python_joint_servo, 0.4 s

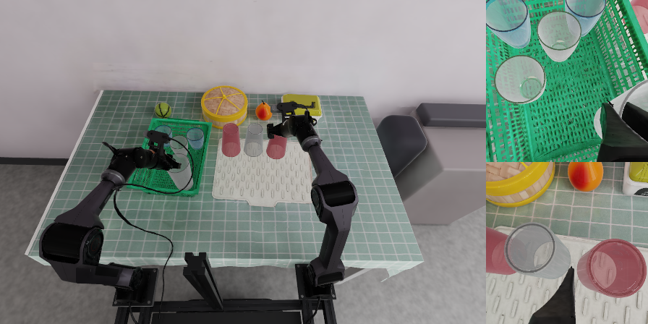R joints 10 111 -98 4 46 4, 509 -211 164, 58 11 -81, 13 -99 -3, 86. L joints -9 84 -62 -13 38 15, 372 200 159, 51 -25 -82, -35 -94 7, 13. Camera -147 -25 926, 56 -4 -83, -3 -100 3
right.servo_j([0.177, 1.945, -1.708, 0.076, 0.811, 0.070])
right.gripper.move(0.086)
left.servo_j([-0.158, 1.466, -1.083, -0.222, 0.657, 0.268])
left.gripper.move(0.013)

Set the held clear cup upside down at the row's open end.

right.servo_j([0.145, 1.886, -1.810, 0.261, 1.005, 0.153])
right.gripper.move(0.095)
left.servo_j([-0.024, 1.505, -1.379, -0.438, 1.016, 0.202])
left.gripper.move(0.000)
